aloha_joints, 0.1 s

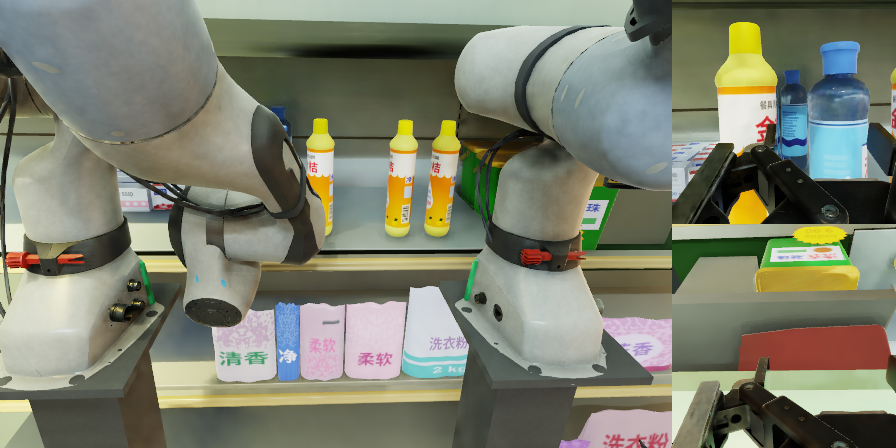R joints -16 -93 -34 -155 -23 95 -27, 141 -517 411, 50 -2 -86, 1 100 -1, 88. L joints 13 -55 -136 -165 56 122 -1, 244 95 146, 97 -7 24, -7 -100 -1, 72. Camera -533 0 369, 92 -6 -38, -5 -100 2
[0.219, -0.968, -2.368, -2.888, 0.980, 2.135, -0.021, 0.81, -0.271, -1.619, -0.589, -2.710, -0.403, 1.655, -0.478, 1.00]

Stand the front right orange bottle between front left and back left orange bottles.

[0.255, -0.927, -2.415, -2.931, 0.879, 2.130, -0.015, 0.82, -0.271, -1.619, -0.589, -2.710, -0.403, 1.655, -0.478, 1.00]
